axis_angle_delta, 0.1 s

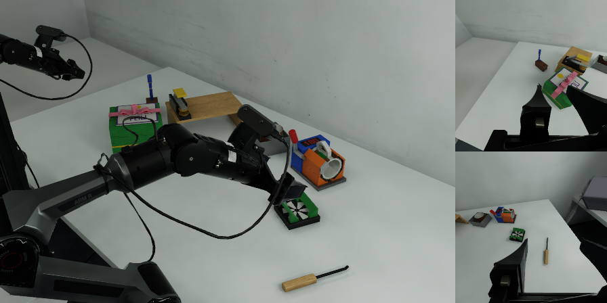R 247 -360 274, 82 -20 -54, -24 -97 0, 99. L 248 360 258, 79 22 -57, 25 -97 -3, 49. Camera -274 -748 738, 60 59 -54, 70 -71 -1

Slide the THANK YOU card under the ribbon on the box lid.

right position: -0.2 0.2 -0.9; rotation: 0.12 0.96 0.26 1.9
left position: 0.0 0.0 0.0; gripper: 5.0
